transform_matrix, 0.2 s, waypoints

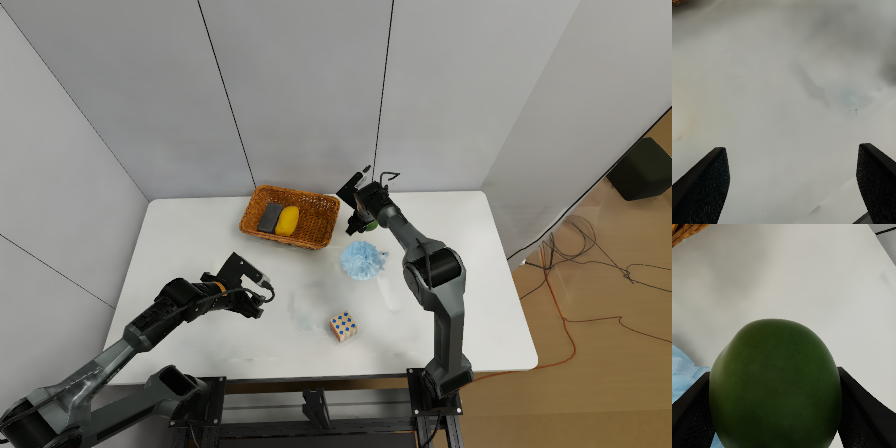R 453 -156 143, 36 -4 -93, 67 -68 29, 59. L 200 151 219, 40 -29 -87, -59 -81 0, 70. Camera -132 -49 1020, 54 -2 -84, -4 -100 -1
right matrix: 0.646 0.672 0.361 0.453 0.730 -0.682 -0.038 -0.156 0.221 0.288 -0.932 0.143; gripper: 0.059
left matrix: 0.705 -0.589 0.396 0.200 -0.513 -0.808 -0.288 0.151 0.490 0.000 -0.872 0.219; gripper: 0.070

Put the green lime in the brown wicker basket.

right matrix: 0.420 0.802 0.425 0.489 0.880 -0.475 0.027 -0.078 0.223 0.362 -0.905 0.160; gripper: 0.018
left matrix: 0.705 -0.588 0.396 0.200 -0.513 -0.809 -0.288 0.150 0.490 0.000 -0.872 0.219; gripper: 0.071
